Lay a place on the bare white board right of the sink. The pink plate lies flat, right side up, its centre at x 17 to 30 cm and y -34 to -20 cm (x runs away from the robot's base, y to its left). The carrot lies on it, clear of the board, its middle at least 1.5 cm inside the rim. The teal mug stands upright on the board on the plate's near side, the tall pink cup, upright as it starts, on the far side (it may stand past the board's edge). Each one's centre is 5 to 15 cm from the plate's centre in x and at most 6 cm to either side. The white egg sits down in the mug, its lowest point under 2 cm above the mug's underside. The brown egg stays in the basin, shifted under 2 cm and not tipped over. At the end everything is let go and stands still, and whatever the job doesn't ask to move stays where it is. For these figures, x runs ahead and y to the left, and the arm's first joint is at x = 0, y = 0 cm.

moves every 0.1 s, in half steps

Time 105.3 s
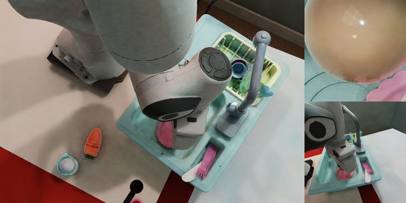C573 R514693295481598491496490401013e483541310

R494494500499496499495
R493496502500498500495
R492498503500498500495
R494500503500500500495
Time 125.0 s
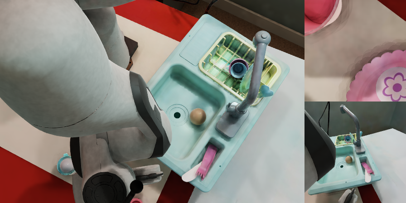C573 R479696257498599514401500485031e472544299

R496496502
R499494501
R499494501
R500494503
R499494501
R499494501
R499494501
R499494501
R499496501
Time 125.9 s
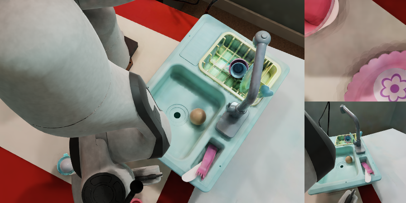C573 R479696257498599514401500485031e472544299

R499496504
R499498504
R497498506
R499500504
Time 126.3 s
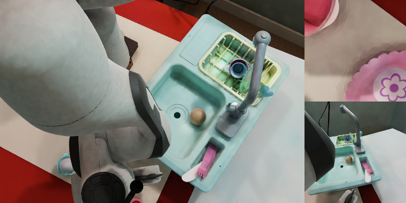C573 R479695257498599514401500485031e472544300

hold
hold
hold
hold
R492494506503504500524
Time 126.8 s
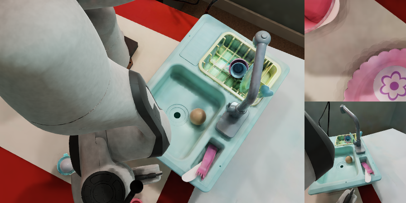C573 R479695257498599514401500485031e472544300

R482488513504508501524
R464472532509520503516
R451456550514530502500
R443440570519540504500
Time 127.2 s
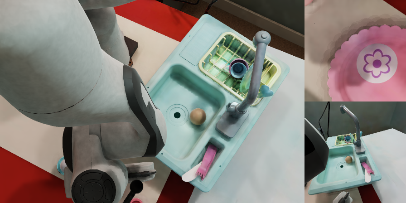C573 R476694260498598517400500491055e470542303

R440428581520546505500
R449422589519546506500
R459422593517546508500
R473438573512536508500
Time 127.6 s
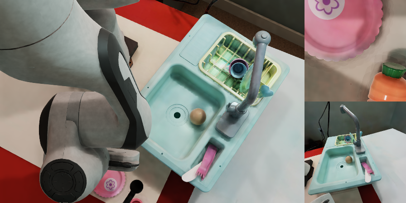C573 R467684273501596529401498513055e466536319

R483456553507526507500
R487472534504518507500
R488482524504514507500
R489490514503510506500
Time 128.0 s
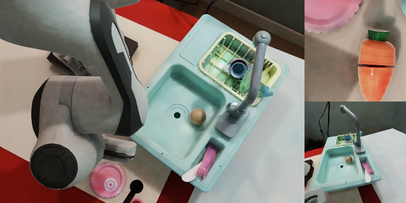C573 R466680279503595531402496520055e465534329

R489492509503508506500
R489494503503506506500
R490496502503506506500
R489496500503506506500
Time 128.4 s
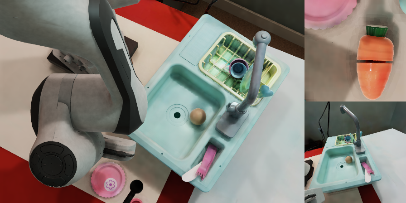C573 R466679280503595531402496521055e465533330

R489496500503506506500
R490496499502504504500
R494498497
R498498496
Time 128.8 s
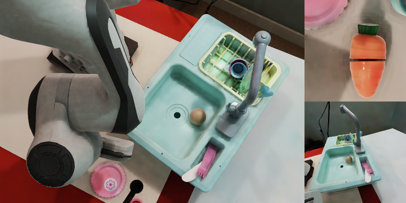C573 R465679280502595532403494523055e465533331

hold
hold
hold
hold
hold
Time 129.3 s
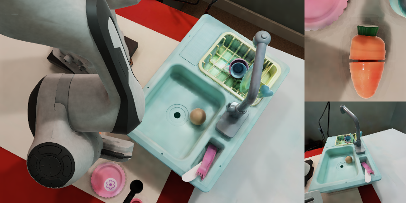C573 R465679280502595532403494523055e465533331

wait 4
R494514497497500500500
R491528495
R483552489487500502500
R474576484479500502500
